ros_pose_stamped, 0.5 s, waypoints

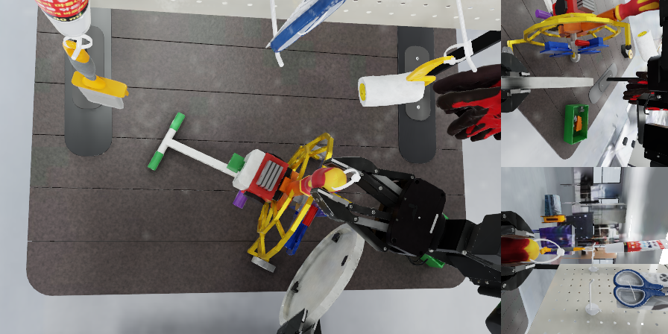R 496 15 314, 42 91 2, 91 -42 1, 30. L 315 8 174, 65 -48 -59, -59 -81 1, 13. Camera 446 212 856, 12 -19 -98, -1 -98 19
right_pose: {position: {x: 0.4958, y: 0.0154, z: 0.3137}, orientation: {x: -0.586, y: -0.380, z: -0.603, w: 0.384}}
right_gripper: {position: 0.0304}
left_pose: {position: {x: 0.3148, y: 0.0079, z: 0.1736}, orientation: {x: 0.848, y: -0.274, z: 0.431, w: 0.143}}
left_gripper: {position: 0.0131}

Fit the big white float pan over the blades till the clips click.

right_pose: {position: {x: 0.4958, y: 0.0152, z: 0.3137}, orientation: {x: -0.587, y: -0.380, z: -0.603, w: 0.384}}
right_gripper: {position: 0.0098}
left_pose: {position: {x: 0.4012, y: -0.0241, z: 0.1931}, orientation: {x: 0.906, y: -0.230, z: 0.345, w: 0.086}}
left_gripper: {position: 0.0000}
